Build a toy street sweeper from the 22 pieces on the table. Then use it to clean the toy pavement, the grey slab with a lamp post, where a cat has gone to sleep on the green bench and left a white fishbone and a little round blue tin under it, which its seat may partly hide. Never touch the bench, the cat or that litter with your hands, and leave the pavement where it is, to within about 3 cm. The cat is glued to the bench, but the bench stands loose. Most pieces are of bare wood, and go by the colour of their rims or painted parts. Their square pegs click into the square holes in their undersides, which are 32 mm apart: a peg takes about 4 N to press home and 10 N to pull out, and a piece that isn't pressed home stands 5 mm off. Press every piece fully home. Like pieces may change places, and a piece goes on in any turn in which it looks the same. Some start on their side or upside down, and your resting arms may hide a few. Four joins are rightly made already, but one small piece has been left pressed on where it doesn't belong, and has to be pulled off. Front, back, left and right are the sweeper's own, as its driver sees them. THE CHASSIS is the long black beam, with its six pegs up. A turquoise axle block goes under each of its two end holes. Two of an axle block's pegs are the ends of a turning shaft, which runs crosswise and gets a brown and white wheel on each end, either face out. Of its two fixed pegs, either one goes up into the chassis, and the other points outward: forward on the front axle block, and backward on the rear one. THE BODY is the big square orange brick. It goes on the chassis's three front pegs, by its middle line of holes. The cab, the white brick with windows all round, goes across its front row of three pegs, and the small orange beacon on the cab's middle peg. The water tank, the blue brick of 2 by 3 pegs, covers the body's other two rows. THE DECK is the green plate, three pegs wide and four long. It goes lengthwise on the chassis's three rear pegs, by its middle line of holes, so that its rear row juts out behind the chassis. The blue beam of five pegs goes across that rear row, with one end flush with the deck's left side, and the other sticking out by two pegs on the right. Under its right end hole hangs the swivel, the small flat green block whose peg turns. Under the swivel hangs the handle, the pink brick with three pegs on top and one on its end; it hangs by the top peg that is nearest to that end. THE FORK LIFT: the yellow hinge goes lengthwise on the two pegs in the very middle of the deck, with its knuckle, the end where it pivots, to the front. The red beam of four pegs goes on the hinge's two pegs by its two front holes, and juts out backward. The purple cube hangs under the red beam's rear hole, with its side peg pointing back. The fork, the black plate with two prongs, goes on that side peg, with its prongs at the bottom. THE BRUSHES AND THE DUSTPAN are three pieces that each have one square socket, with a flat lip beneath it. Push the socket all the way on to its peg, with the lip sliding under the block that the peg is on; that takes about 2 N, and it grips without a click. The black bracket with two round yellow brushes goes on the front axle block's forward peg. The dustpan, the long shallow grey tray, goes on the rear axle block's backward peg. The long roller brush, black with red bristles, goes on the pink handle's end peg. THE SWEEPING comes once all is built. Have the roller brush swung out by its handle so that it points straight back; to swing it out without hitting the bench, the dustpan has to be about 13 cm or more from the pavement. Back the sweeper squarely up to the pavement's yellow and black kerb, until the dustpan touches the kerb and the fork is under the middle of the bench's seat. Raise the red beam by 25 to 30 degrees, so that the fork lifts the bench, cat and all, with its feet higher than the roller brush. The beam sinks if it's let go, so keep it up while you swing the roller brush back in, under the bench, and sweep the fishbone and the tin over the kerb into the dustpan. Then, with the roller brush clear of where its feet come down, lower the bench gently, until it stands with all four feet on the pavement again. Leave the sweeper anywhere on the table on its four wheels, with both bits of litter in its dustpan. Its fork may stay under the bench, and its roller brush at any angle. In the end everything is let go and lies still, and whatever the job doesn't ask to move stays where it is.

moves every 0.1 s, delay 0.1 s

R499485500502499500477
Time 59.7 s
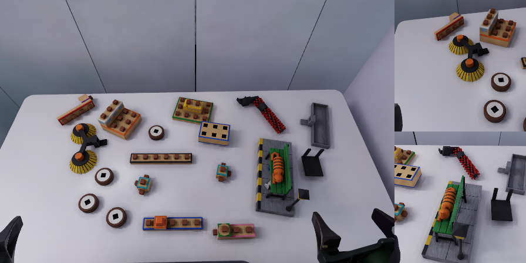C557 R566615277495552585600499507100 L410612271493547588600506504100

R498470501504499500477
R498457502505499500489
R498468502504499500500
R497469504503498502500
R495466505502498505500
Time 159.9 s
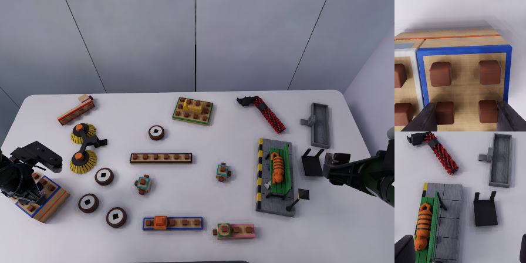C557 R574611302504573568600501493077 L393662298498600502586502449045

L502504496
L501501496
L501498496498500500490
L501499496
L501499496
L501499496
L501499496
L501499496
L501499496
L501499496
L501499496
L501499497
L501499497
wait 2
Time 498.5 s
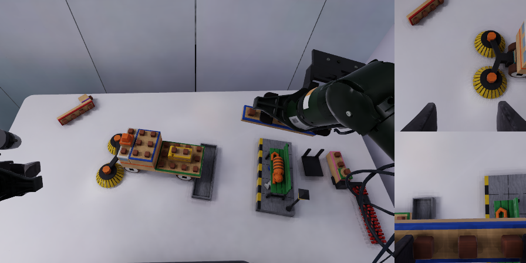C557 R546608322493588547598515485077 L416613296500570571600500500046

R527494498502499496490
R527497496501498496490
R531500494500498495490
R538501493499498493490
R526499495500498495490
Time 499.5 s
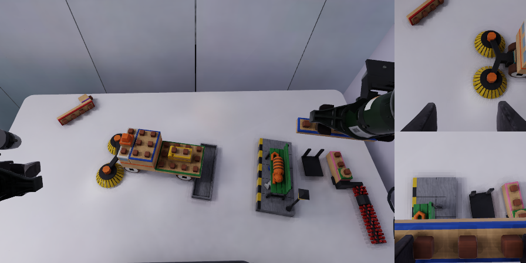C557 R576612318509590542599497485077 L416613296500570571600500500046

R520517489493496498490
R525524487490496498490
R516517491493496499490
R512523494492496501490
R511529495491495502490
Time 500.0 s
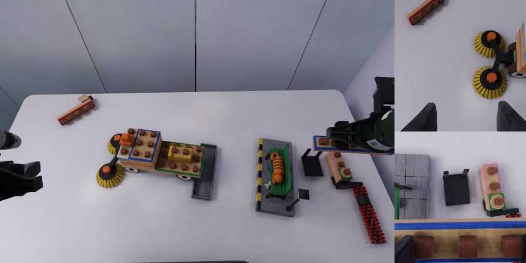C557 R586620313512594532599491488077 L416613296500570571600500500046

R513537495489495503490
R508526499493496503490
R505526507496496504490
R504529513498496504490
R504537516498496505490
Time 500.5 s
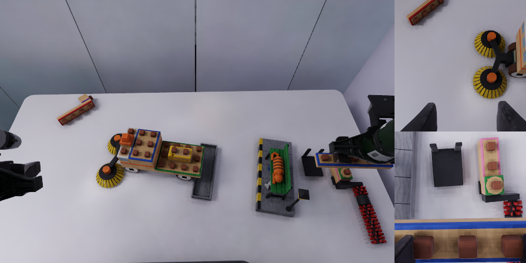C557 R591633311508598519600493494077 L416613296500570571600500500046

R502527513500497504490
R500527514501497504490
R498527515501498504490
R498530516501498504490
R497526514501499504490
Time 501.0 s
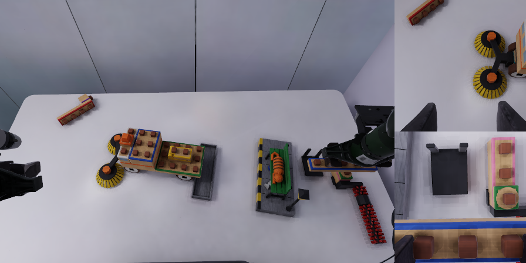C557 R592646314503599516600497497077 L416613296500570571600500500046

R497521512501499503490
R497517509
R497513507
R497511506
R497509506
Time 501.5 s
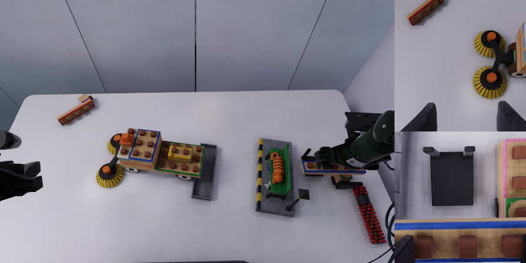C557 R592655317501599515600499498077 L416613296500570571600500500046

R497508506
R496508506
R496508506
R496506506
R497503505
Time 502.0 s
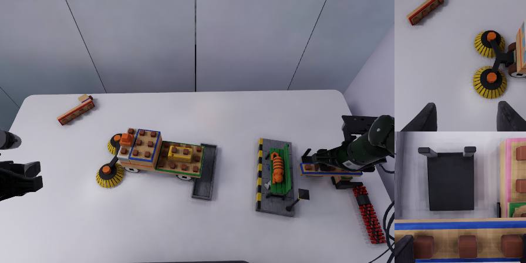C557 R592658317501599515600499498077 L416613296500570571600500500046

R497500505
R497499504
R496499504
R496499504
R497499504
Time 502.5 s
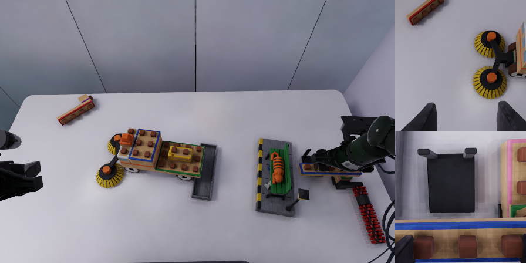C557 R592659318501599516600500498077 L416613296500570571600500500046

R498500503
R499500502
hold
hold
hold
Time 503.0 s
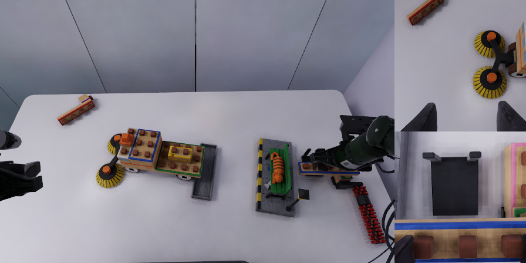C557 R591659318500599516600501498077 L416613296500570571600500500046

R500501501500499501490
R501502502499498501490
R501502502
R501501502
R501500500
R501500499
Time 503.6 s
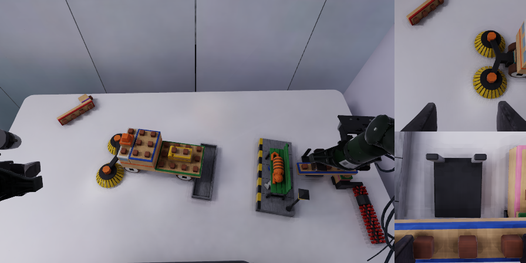C557 R590660319499599516600501500077 L416613296500570571600500500046

R500501499
R500501498
R500502498
R500503498
R500504497
R500505497
R500504497
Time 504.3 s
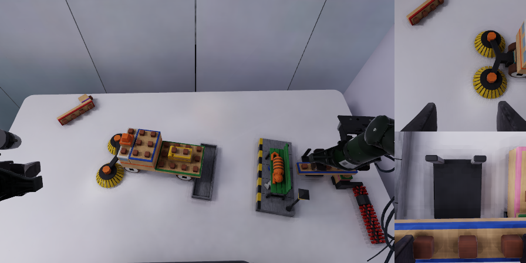C557 R591660319499599516600501500077 L416613296500570571600500500046

R500503497
R500503497
R500503496
R500503496
R500503497
R500503497
R500503497
R500498497
R500494497
R500492497
R500491497
R501493498
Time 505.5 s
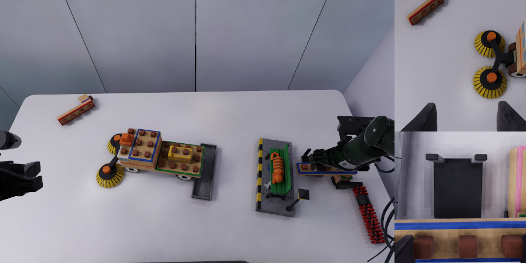C557 R590661318498599516600501501077 L416613296500570571600500500046

R502496500
R502496502
R502496502
R502496502
R502496502
R502496501
R502496502
R502496502
R502496501
R502496501
R501497501
hold
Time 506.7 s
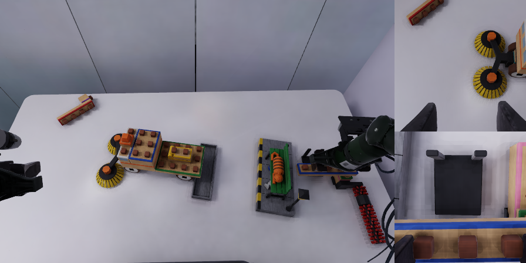C557 R590660318498599516600502500077 L416613296500570571600500500046

hold
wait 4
R501501501
R503501501501501499490
R503502501
R503502501
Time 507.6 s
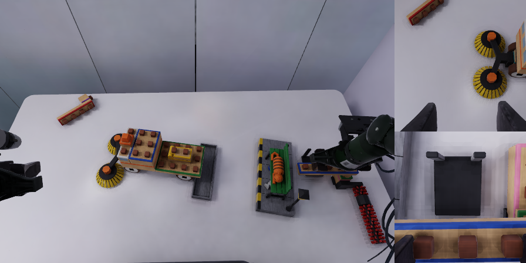C557 R591659318498599516600502500077 L416613296500570571600500500046

R502503500
R501503499
R501504499
R500505498
R500505498
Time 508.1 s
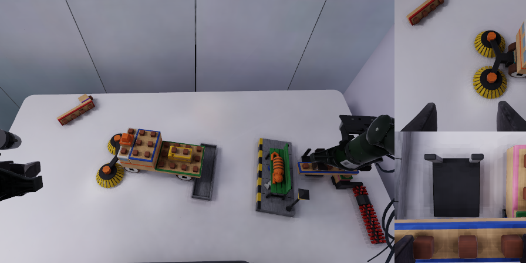C557 R591659319499599516600501499077 L416613296500570571600500500046

R500506498
R500506498
R500507498
R500507498
R500506498
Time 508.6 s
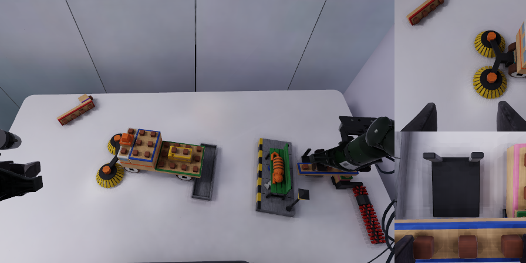C557 R591660318499599517600501499077 L416613296500570571600500500046

R500505498
R500505498
R500505498
R500505498
R500505498
R500504499
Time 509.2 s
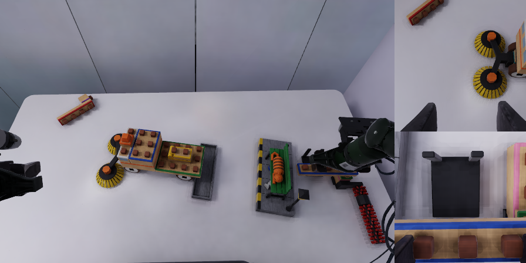C557 R591661318499599517600501499077 L416613296500570571600500500046

R500503499
R500502498
hold
hold
hold
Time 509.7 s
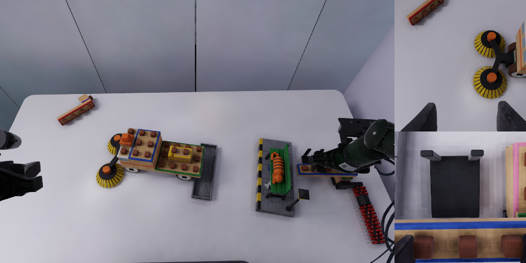C557 R591661318499599517600501499077 L416613296500570571600500500046

hold
R498507495497498501490
R496513491495497503490
R494513488495497505490
R493513485495499506490
R493512486496501504490
R493512487496502501490
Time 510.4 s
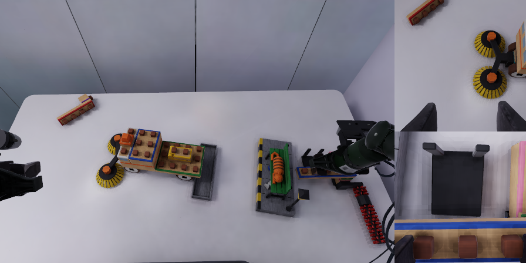C557 R591663317497599516600502504077 L416613296500570571600500500046

R493511489494502500490
R493511490492502500490
R495509489491502503490
R496507490492501505490
R498503496497500503490
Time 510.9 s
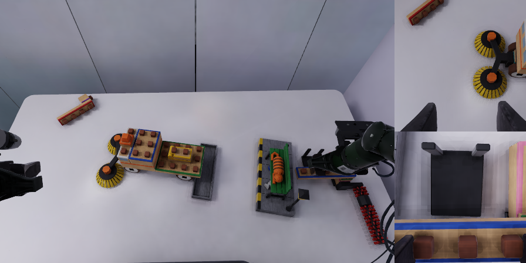C557 R591663317499599515600500502077 L416613296500570571600500500046

R501500500501500501490
R501497501502501500490
R501494501
R501495501
R500495501
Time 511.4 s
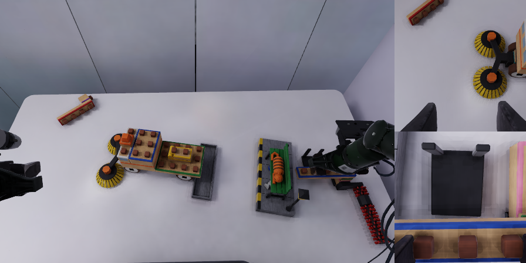C557 R591663317498599515600501503077 L416613296500570571600500500046

R500495501
R500495501
R500495501
R500495501
R500496501
R501496502
R501496503
R501497503
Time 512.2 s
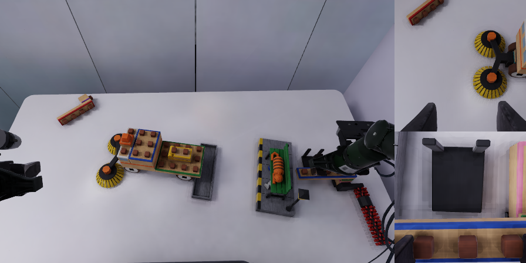C557 R591663317498599514600502502077 L416613296500570571600500500046

R500498503
R500499502
hold
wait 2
R500488500
R500477500
